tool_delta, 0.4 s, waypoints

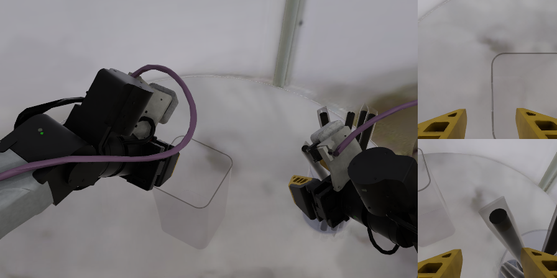R 152 710 405, -49 53 70, 80 -5 60, 48. L -83 686 424, 31 80 51, 88 -4 -48, 40. Camera 897, 0 84 55, 100 0 0

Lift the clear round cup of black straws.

R505499496502500499499 L500500503501501500499
